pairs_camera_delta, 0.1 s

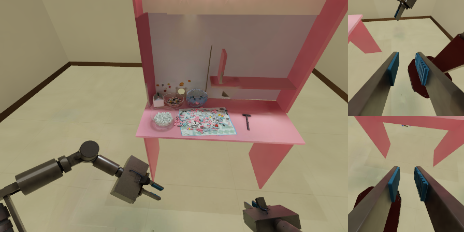R 311 362 673, -7 16 98, 99 -8 9, 24. L -61 299 645, 81 54 23, -22 65 -73, 29. Base. Camera 840, -1 -75 -66

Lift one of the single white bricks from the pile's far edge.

R: position x=+0 y=+0 z=+0 rotation rx=-0.1 ry=+0.0 rz=+0.1 grip=+1 | L: position x=+0 y=+0 z=+0 rotation rx=+0.1 ry=+0.0 rz=+0.1 grip=-2 | base forward=+10 left=-2 turn_left=+0.3
